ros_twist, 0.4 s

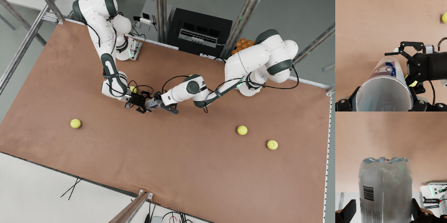R 405 -118 173, -9 87 -49, -99 -10 1, 89. L 397 -65 277, 6 -51 -86, 0 -86 51, 76. Camera 779 107 1433, -28 -9 -96, -30 95 0

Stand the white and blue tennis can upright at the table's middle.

right_twist: {linear: {x: 0.010, y: -0.113, z: 0.053}, angular: {x: -0.22, y: 0.01, z: 0.04}}
right_gripper: {position: 0.089}
left_twist: {linear: {x: 0.000, y: 0.026, z: -0.009}, angular: {x: 0.15, y: 0.03, z: 0.01}}
left_gripper: {position: 0.036}
